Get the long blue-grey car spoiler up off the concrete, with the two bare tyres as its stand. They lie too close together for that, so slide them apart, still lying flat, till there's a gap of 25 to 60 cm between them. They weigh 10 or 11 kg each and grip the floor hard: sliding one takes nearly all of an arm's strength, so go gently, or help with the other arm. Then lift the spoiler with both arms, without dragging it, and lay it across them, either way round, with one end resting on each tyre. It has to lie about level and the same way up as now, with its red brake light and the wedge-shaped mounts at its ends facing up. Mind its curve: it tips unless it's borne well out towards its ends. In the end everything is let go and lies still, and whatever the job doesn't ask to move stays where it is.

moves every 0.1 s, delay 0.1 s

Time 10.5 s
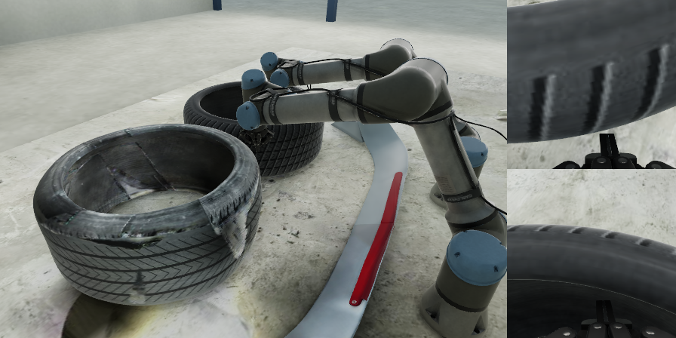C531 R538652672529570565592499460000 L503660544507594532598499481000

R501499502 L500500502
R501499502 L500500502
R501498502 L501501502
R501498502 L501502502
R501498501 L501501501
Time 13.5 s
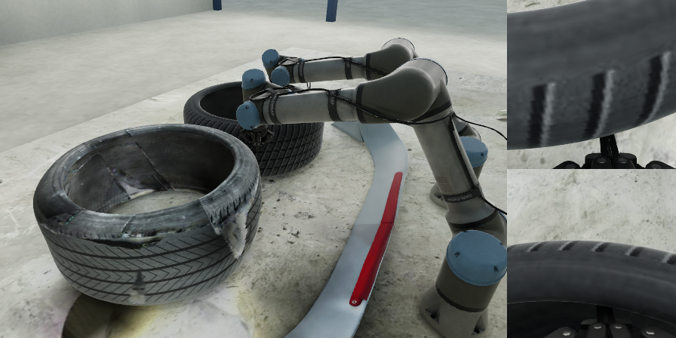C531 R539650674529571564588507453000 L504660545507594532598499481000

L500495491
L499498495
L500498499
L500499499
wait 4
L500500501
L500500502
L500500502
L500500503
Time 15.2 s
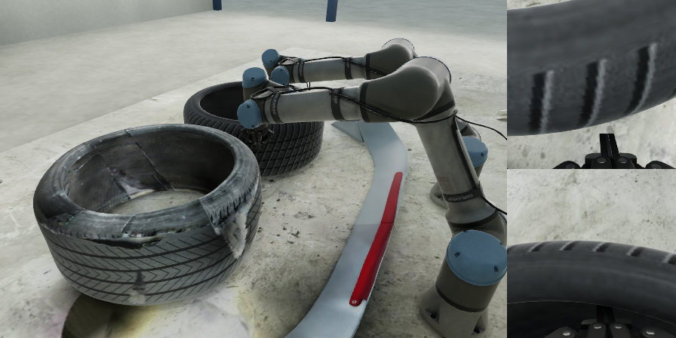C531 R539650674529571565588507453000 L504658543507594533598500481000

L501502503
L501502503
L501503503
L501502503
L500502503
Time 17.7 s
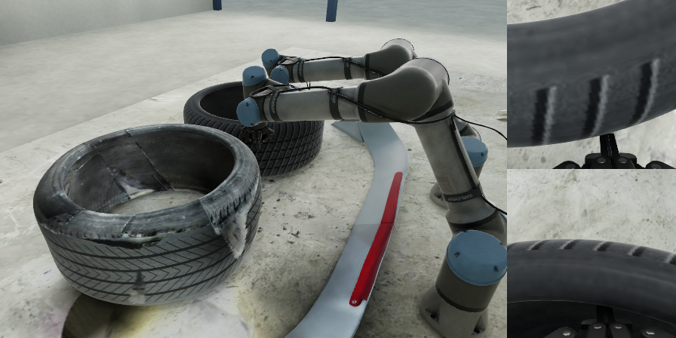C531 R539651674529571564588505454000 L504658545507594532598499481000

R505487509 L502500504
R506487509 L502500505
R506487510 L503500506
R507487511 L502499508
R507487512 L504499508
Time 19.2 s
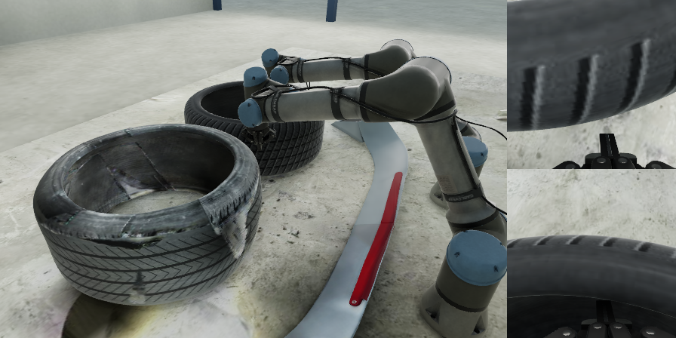C531 R538651675529572563588506454000 L505658544507595531598499482000

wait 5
R500499500 L501501500500496500500
R500498500 L501503501501492500500
R500498500 L501503501501490500500
R500497501 L501503502501491500500
R500498501 L502503502500492501500
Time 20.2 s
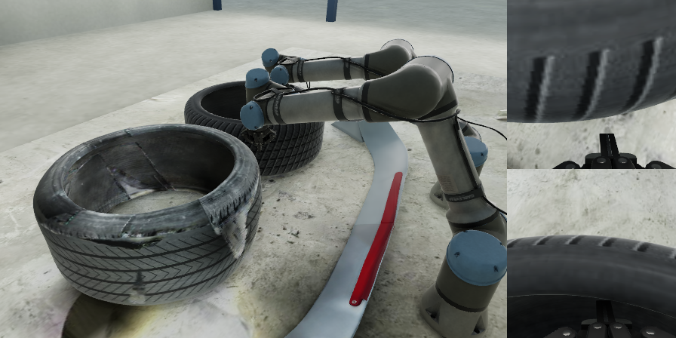C531 R538651675529572563589505454000 L505659544504594533600499490000

R500498501 L502503502500493501500
L502503502500493501500
R500498501 L501502502501493500500
L501502502500495500500
L501501502500496500500
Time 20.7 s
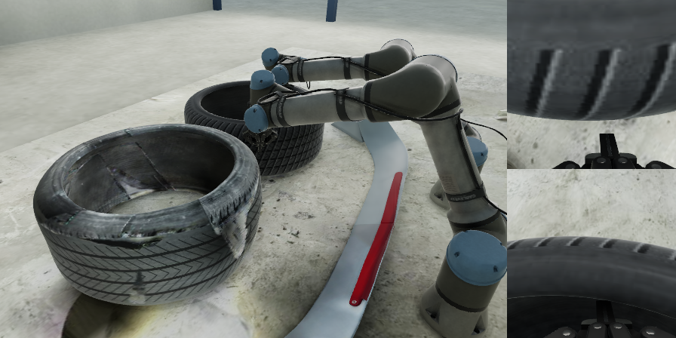C531 R538650675529572563589506454000 L505660544499594534600500502000

R501499501 L501501502500497500500
L501503503500496500500
R501498500 L501502503500496500500
R500498500 L501502503
R500497501 L501502503
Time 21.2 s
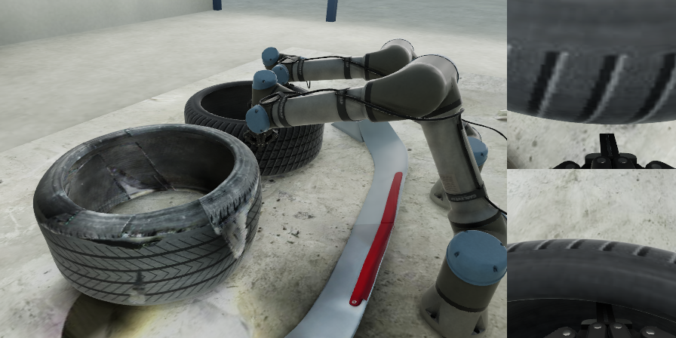C531 R538650675529572563588506454000 L505660545497594534600500508000

L501502503
R500498501 L501502503
R501498502 L501502502
R501498502 L501502502
R501498502 L500502501
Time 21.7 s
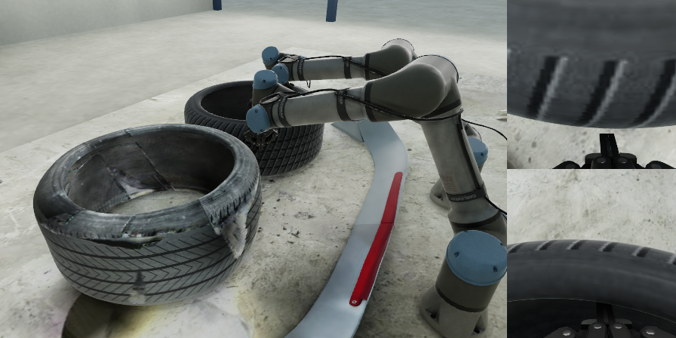C531 R538649675528572563589505454000 L505660546497594534600500508000

R501498502
R501498502
R501498502
R501498502
R501498502
R501498502
R501498502 L501500501
R501498502 L501500502
R501498502 L501500503
R501497502 L500500503
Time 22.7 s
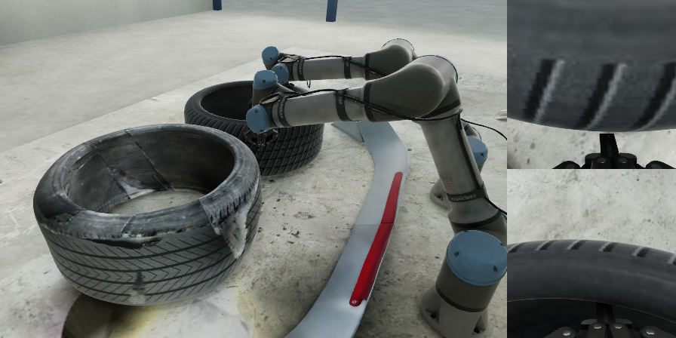C531 R538649675528572563589505454000 L506661547497594534600500508000

R501497503 L500500502
R502497503 L500500502
R502497503 L501501503
R502497503 L501501502
R502496504 L501501503
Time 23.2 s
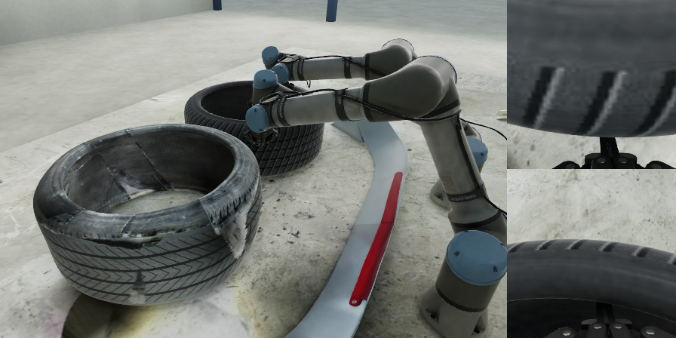C531 R538649675528572563589505454000 L505661547497594533600500508000

R502496504 L501501504
R502496504 L501501504
R500500500500500500500 L500500500
hold
R500500499 L501497496
L502497495
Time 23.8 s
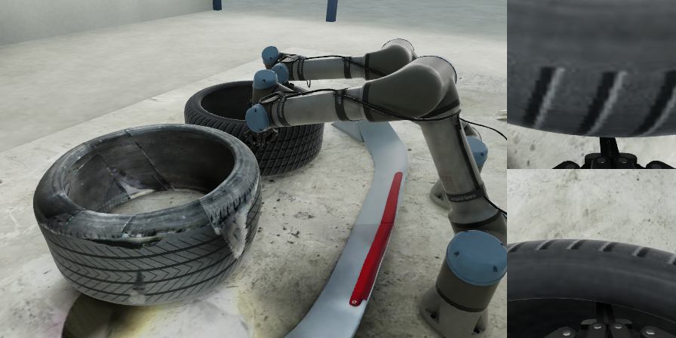C531 R538649675528572563589505454000 L506661547497594533600500508001

L501497496
L500498499
L499498499
L499498499
L499498499
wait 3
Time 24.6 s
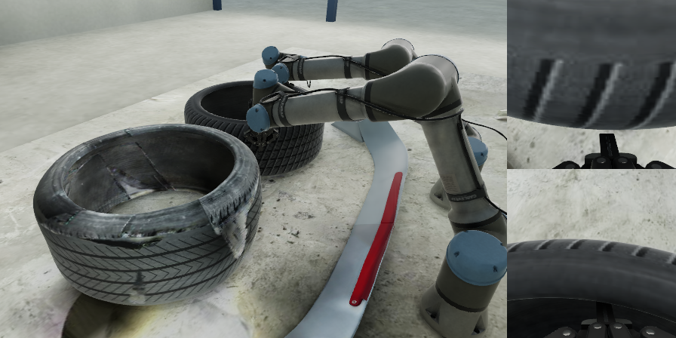C531 R538649675528572563589505454000 L506660546497594534600500508000

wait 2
L500500501
R500500501 L500500502
R500499501 L500500503
L500500503
L501502503
L501502502
R500499502 L501502502
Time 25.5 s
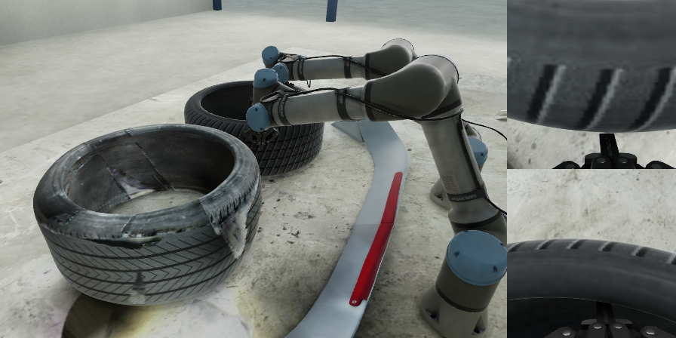C531 R538649675528573563589505454000 L506659547497594534600500508000

R500498502 L501502501
R501498502 L501502502
R501498502 L501502501
R501498503 L500501501
R501497503 L500500501
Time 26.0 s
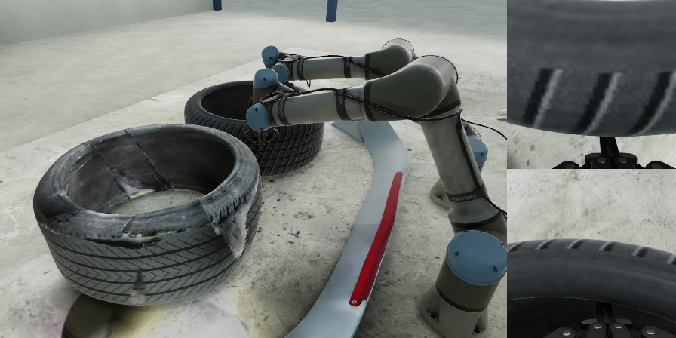C531 R538649675529573563589505454000 L506660547497594534600500508000

R501497503
R502497503
R502497503 L500500502
R502497503
R502497503
R502497503
R502497503
R502497503
R502497503
R502497503
R502497503
R502496504 L500500502
R502495504 L500499503
R503494504 L500499503
R503493505 L500499503
R503492505 L500498503
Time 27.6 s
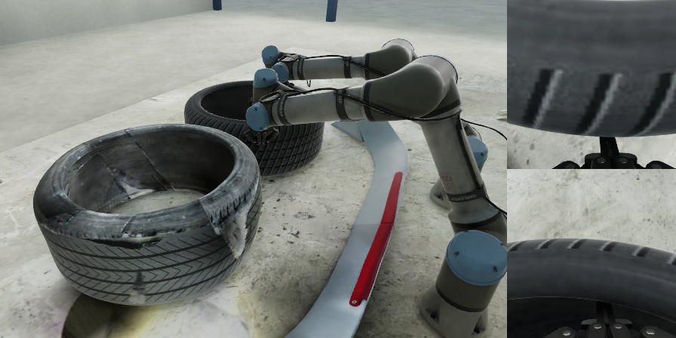C531 R538649674528573562589504454000 L506660547497594533600500509001

R503492505 L500498503
R503492506 L501498504
R503492506 L501498504
R504492507 L501498505
R504492507 L501498505
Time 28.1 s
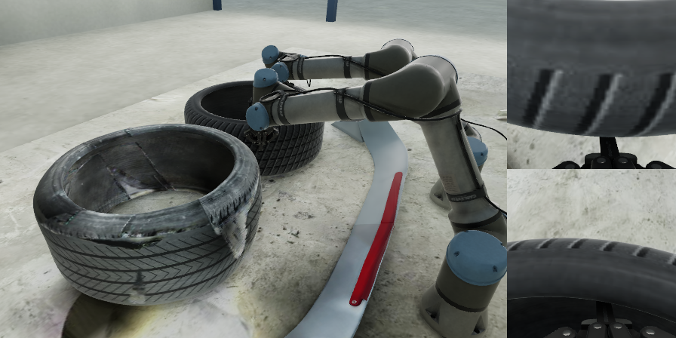C531 R538649675529573562589504455000 L506660547497594533600500509001

R504492508 L501498506
R504492508 L502498506
R505492509 L502498507
R505492509 L502498507
R505492510 L502498508
R505491510 L502498508
R505491510 L502498508
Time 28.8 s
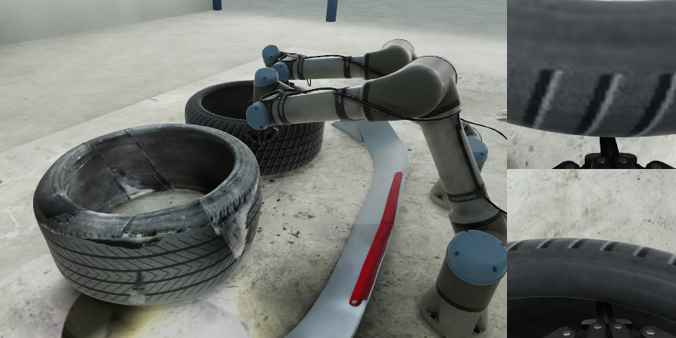C531 R539649676528573562589504455000 L506660548497594533600500509001

R505492510 L502499508
R505491510 L502499508
R505491510 L502499508
R505491510 L503499508
R505491510 L503499509
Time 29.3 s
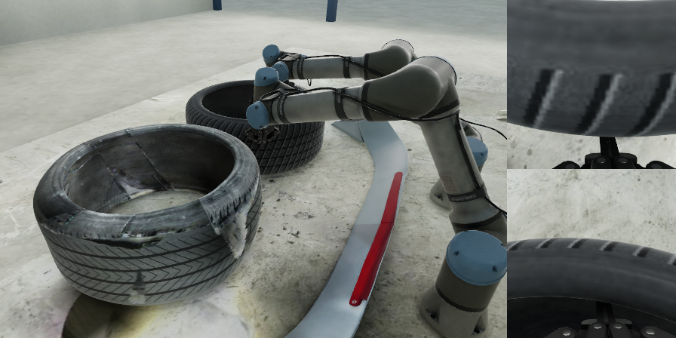C531 R539649677528573562589504455000 L507660549497594533600500509001

R505491511 L502497511
R500500500500500500500 L500500500500500500500
R500500500 L500500500
R500498500
R501497500 L501502498
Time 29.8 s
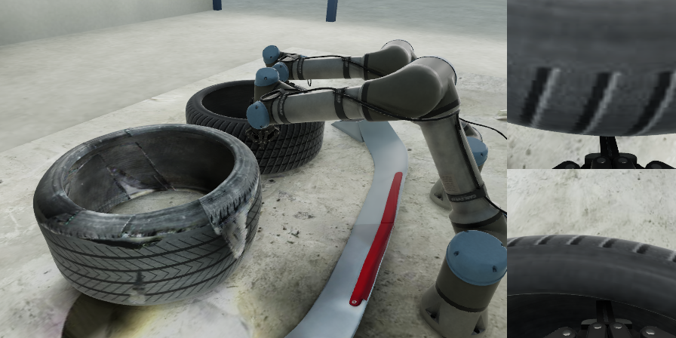C531 R539650677529573562589503455000 L507661550497595532600500509000

L499498500
L499498500
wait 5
R500500500
R500499501 L500500501
hold
R500498501 L500500502
R501498502
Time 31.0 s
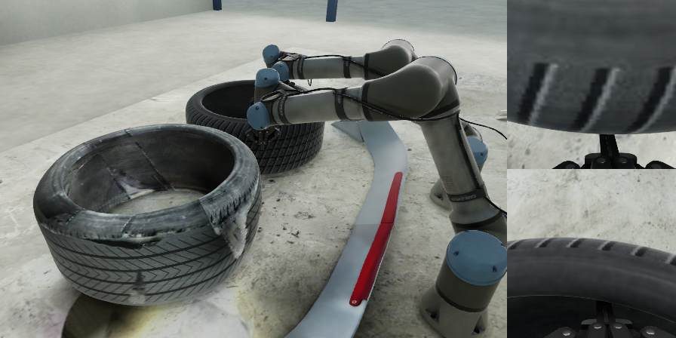C531 R540649677529573562589503455000 L507660550497595532600500509000

R501497502 L500500502
R501497503 L501501502
R501496503 L501501502
R501496503 L501501502
R502496504 L501501502
